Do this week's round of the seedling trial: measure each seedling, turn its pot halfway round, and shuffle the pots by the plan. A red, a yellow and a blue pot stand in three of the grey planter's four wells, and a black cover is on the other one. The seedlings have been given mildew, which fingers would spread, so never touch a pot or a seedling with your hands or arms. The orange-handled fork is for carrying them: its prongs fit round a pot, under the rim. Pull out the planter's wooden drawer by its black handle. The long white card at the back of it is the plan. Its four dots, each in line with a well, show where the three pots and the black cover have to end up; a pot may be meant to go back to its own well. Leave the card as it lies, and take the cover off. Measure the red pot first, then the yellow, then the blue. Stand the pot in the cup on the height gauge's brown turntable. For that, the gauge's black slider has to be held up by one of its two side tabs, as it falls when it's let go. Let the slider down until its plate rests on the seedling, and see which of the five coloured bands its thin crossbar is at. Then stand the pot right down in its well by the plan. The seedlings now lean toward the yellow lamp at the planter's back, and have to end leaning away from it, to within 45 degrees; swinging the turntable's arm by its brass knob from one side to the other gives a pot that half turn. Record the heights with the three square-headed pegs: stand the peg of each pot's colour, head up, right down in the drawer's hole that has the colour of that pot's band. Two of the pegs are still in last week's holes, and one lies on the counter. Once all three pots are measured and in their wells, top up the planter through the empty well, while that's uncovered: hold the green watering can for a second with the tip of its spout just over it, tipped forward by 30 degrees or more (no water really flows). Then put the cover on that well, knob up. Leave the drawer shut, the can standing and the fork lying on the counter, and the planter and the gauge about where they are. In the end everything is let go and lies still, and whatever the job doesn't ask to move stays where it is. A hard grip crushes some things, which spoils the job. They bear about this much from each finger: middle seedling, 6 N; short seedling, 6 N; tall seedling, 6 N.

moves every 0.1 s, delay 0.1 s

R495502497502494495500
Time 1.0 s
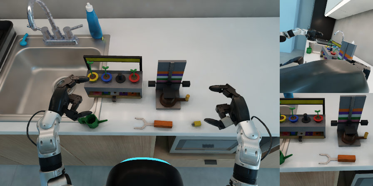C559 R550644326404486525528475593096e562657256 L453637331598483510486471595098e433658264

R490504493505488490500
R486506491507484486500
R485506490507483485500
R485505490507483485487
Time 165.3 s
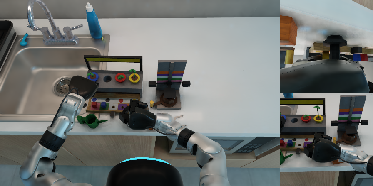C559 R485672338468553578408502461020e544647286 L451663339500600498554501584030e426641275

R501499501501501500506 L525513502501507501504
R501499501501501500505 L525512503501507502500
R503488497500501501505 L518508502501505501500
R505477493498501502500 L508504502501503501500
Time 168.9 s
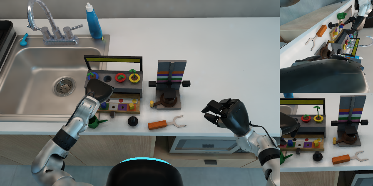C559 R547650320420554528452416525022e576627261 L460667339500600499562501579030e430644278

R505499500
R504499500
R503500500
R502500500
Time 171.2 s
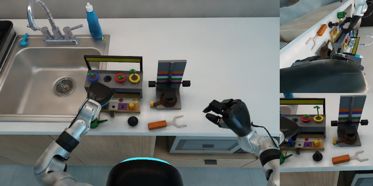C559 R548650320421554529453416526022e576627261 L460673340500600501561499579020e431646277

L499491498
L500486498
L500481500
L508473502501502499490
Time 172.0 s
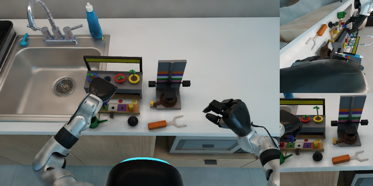C559 R548650320421554529453416526022e576627261 L465666338499600497565503576020e431644279

L512502503503503500490
L509501504504502500490
L506498504504502499490
L504499504503501499490
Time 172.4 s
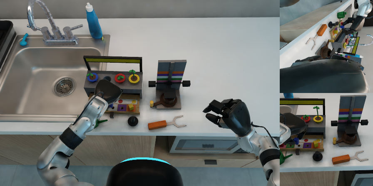C559 R548650320421554529453416526022e576627261 L468668338499600497567503574020e433645280

L503501504
L503502504
L503502504503501500490
L502499504504501500490
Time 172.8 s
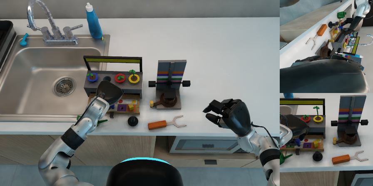C559 R548650320421554529453416526022e576627261 L469671338499600497567503574020e433646280

L502497503503501500490
L502495503503500500490
L502494503503500499490
L501494503503500499490
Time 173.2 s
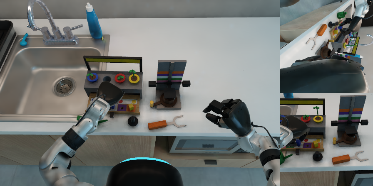C559 R548650320421554529453416526022e576627261 L469671338498600497567503574020e433646280

L501494503503501499490
L501494503
L501495503
L501496502
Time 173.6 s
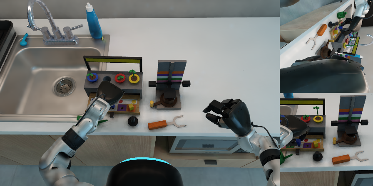C559 R548650320421554529453416526022e576627261 L469671339499600499568502574020e433646280

L501497501
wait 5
L499501499
L499501498
L499501498
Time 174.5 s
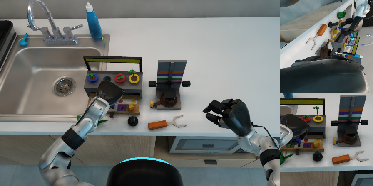C559 R548650320421554529453416526022e576627261 L469669339499600500568501573020e433646280

L499502498
L500504498
L500506498
L500507498
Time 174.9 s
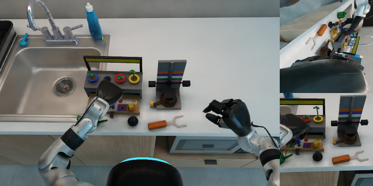C559 R548650320421554529453416526022e576627261 L469669339499600500568500573020e433646280

L500507499
L500508499
L499509499
L499510499
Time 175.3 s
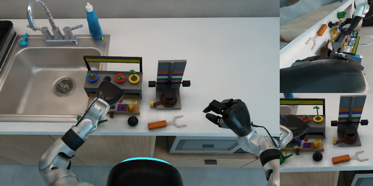C559 R548650320421554529453416526022e576627261 L469671339500600500568500573020e433646280

L499511499
L499510498
L499509497
L500506498
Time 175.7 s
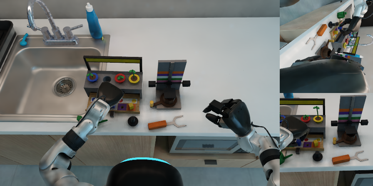C559 R548650320421554529453416526022e576627261 L469672339500600501568500573020e433647279

L500505498
L500505498
L500505498
L500504498
L500503499
L500502499
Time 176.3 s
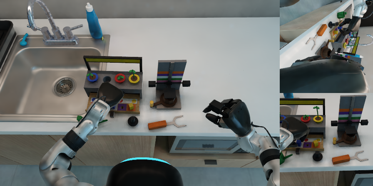C559 R548650320421554529453416526022e576627261 L469673339500600501568500574019e433647279

L500502499
L500502499
L500502499
L500502499
L500502499
L500502499
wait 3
L500502499499500500516
L500501499499500500516
L500501499499500500513
L500496502502500500509
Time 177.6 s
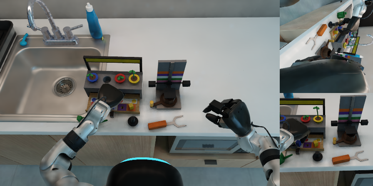C559 R548650320421554529453416526022e576627261 L469674338499600499568501573023e434648279

L499497501501499500507
L499497501501499500506
L499497501501499500506
L499497502501500500506
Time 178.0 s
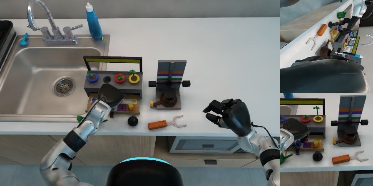C559 R548650320421554529453416526022e576627261 L469674338499600498568502573025e433647279

L499487502502500500505
L499476503502500499505
L489468503503500496505
L479466503503501492505
